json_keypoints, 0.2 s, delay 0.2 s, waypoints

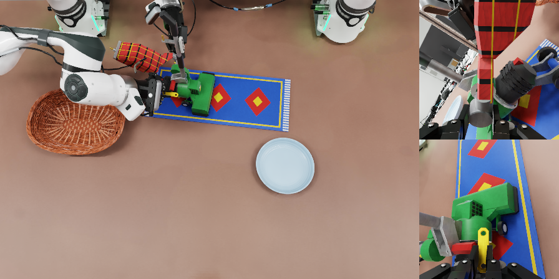R 349 -144 115, -36 52 -77, 86 -14 -50, 14. L 198 -108 111, 95 18 -24, -10 -56 -82, 31. Camera 844 27 1039, -33 -2 -94, -2 100 -2
{"right": {"points": [392.8, -206.6, 207.2, 334.6, -141.6, 123.1, 363.6, -146.4, 106.1]}, "left": {"points": [83.0, -129.0, 139.8, 195.0, -121.6, 90.4, 200.1, -93.4, 132.1]}}

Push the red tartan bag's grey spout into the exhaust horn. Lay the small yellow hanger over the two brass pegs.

{"right": {"points": [392.8, -203.2, 201.8, 340.8, -137.2, 115.4, 358.1, -140.0, 105.3]}, "left": {"points": [81.4, -129.3, 139.5, 194.9, -112.8, 102.9, 196.9, -101.8, 119.5]}}
